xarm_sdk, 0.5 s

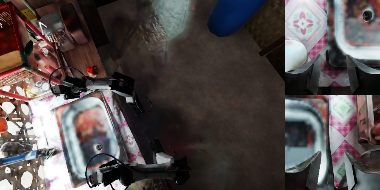R 380 -415 151, 79 -14 -59, -8 -99 13, 44. L 301 137 168, 62 3 -78, -5 -100 -7, 47. Camera 35 6 1054, -11 -22 -97, -90 43 0
right.set_servo_cartesian([380.2, -415.3, 150.6, 168.0, -52.8, 5.2])
right.set_gripper_position(432)
left.set_servo_cartesian([300.8, 136.8, 168.4, -175.0, -38.4, -5.7])
left.set_gripper_position(462)

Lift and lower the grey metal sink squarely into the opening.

right.set_servo_cartesian([368.8, -395.6, 149.7, 174.5, -52.3, 2.4])
right.set_gripper_position(425)
left.set_servo_cartesian([285.3, 135.6, 168.7, -176.6, -36.3, -3.8])
left.set_gripper_position(464)
